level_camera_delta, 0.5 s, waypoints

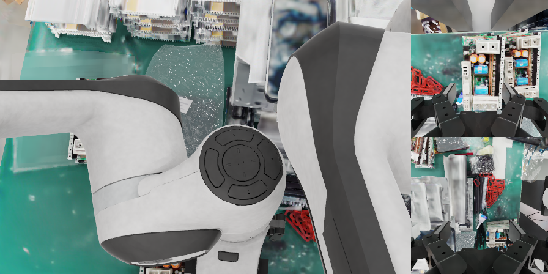R 184 553 204, 1 100 0, -11 0 -99, 85. L 32 750 126, 1 100 0, -99 1 12, 67. Camera 874, 0 94 33, 100 0 0

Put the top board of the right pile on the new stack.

L503506498500500500499
